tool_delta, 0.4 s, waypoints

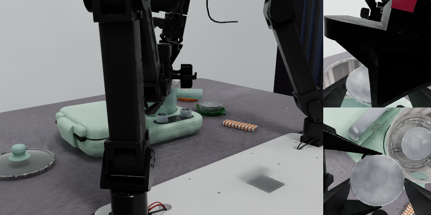R 13 157 948, -18 98 2, 11 0 99, 78. L 9 171 943, 12 5 99, 99 -2 -12, 77. Camera 361, 0 27 96, 100 0 0

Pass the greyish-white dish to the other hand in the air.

R500500500500500500510 L502500502500501500488
